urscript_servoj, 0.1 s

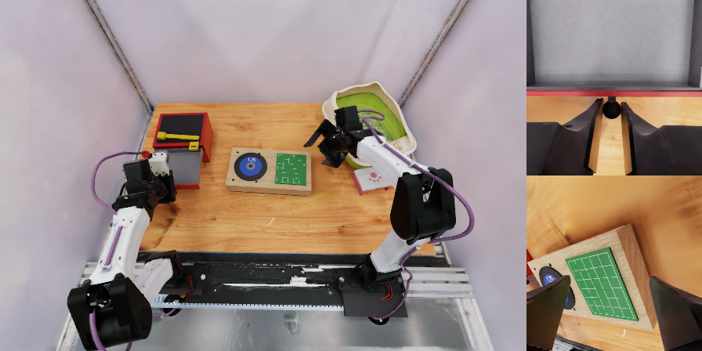R joints 13 99 73 -27 -7 50, 411 -159 119, 54 26 -80, -41 -75 -52, 86. L joints 13 55 34 -26 7 7, 257 343 106, 68 2 -73, 4 -100 1, 20. Camera -115 11 854, 50 2 -86, 2 -100 -2
servoj([0.2249, 1.7300, 1.2703, -0.4717, -0.1276, 0.8691]) # right
rq_move(4) # right
servoj([0.2189, 0.9581, 0.5973, -0.4590, 0.1286, 0.1259]) # left
rq_move(197) # left

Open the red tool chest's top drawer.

servoj([0.3914, 2.0838, 1.8715, -0.9325, 0.0932, 0.6614]) # right
rq_move(2) # right
servoj([0.2267, 0.9536, 0.5887, -0.4575, 0.1327, 0.1350]) # left
rq_move(255) # left
